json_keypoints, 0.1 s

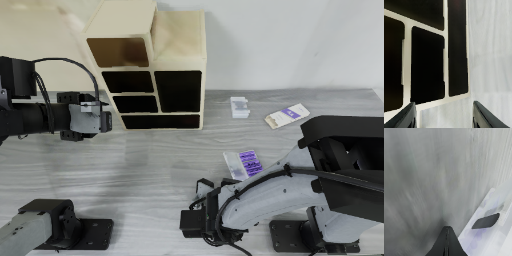R 129 -127 12, 72 -26 -65, 65 -6 75, 0. L 235 217 202, 61 -48 -63, -73 -2 -68, 49. Camera -85 -8 573, 60 1 -80, 1 -100 -1
{"right": {"points": [42.8, -95.6, 89.0, 122.4, -126.1, 4.0, 135.5, -127.4, 19.0]}, "left": {"points": [162.0, 274.4, 277.9, 209.5, 216.3, 178.0, 260.1, 217.6, 225.4]}}

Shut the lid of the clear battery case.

{"right": {"points": [52.1, -91.1, 100.4, 133.9, -117.9, 16.2, 146.8, -119.1, 31.5]}, "left": {"points": [162.0, 274.3, 277.9, 209.1, 216.4, 177.7, 260.4, 217.6, 225.7]}}
